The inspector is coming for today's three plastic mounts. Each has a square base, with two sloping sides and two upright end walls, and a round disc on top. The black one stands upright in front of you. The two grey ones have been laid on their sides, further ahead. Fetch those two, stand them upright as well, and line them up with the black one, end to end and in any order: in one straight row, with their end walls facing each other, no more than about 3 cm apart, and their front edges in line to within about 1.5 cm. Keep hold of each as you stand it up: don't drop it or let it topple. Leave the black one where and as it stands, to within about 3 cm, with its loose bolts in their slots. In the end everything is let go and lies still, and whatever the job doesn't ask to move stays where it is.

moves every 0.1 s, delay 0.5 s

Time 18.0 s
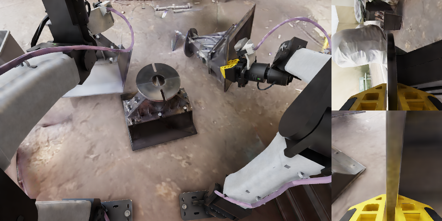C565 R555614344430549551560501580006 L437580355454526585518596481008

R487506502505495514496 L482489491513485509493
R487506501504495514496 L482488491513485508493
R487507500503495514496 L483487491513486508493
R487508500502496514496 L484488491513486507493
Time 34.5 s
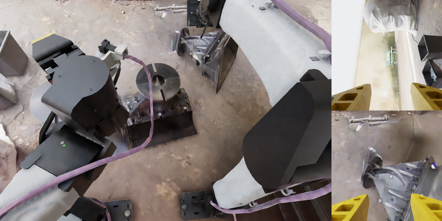C565 R531585370515565575599485493044 L448564309434501575499600497042

R485536508501521496500
R491528504501517497500
R495525502501515497500
R497521502501513497500
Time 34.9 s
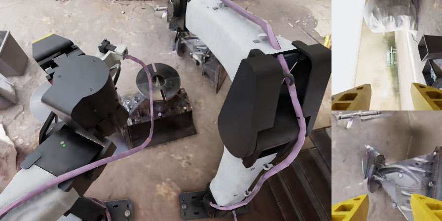C565 R522596374532565569595480475044 L448564309434501575499600497042

R495521503501512497500
R493523502500510497500
R494523500499509496500
R497520500499508496500
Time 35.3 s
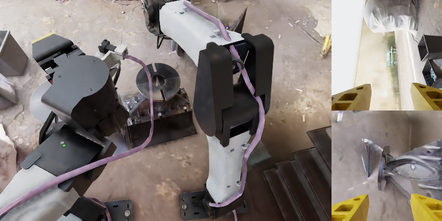C565 R517604376541565564591478465044 L448564309434501575499600497042

R498518500500508496500
R498517500500507496500
R497518500500507496500
R497518500500506496500
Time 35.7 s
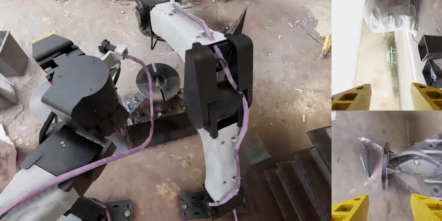C565 R514608377546565561588477458044 L448564309434501575499600497042

R499516499500505497500
R500513499500504497500
R501511499500504497500
R501510500500504497500
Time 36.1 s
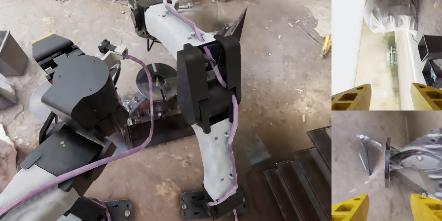C565 R513610378549564559586476454044 L448564309434501575499600497042

R501511500500503496500
R501512500500503496500
R501512500500502497500
R501508500
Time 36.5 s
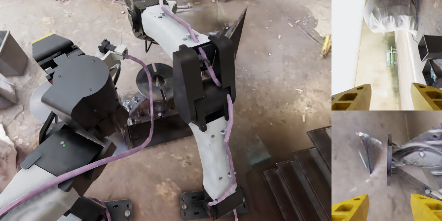C565 R513611377550565558585476453044 L448564309434501575499600497042

R501503500
hold
hold
hold
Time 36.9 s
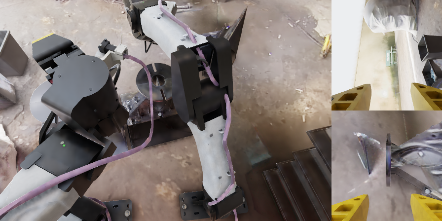C565 R513613377553564556583474451044 L448564309434501575499600497042

hold
hold
hold
hold
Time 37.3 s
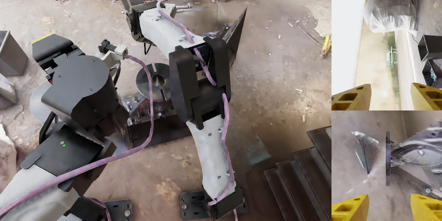C565 R513613377554563556583474451044 L448564309434501575499600497042

hold
R507508508500500501490
R513516515501500502490
R514519516501500502494
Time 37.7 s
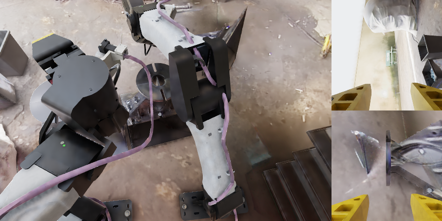C565 R513614377554563556583474451044 L448564309434501575499600497042

R517523517
R515524517
R511522517
R507519513498498502500
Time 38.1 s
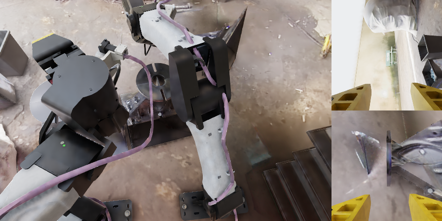C565 R513614378553562558583475450035 L448564309434501575499600497042

R506516512498498502500
R505512511499498502500
R505510512
R506509512
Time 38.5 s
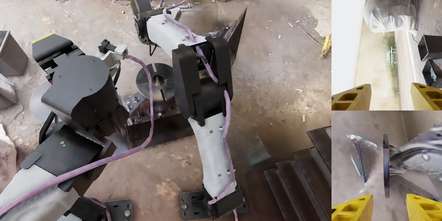C565 R519620383554562557582476449035 L448564309434501575499600497042

R506509511
R506508512
R504506511
R503504510
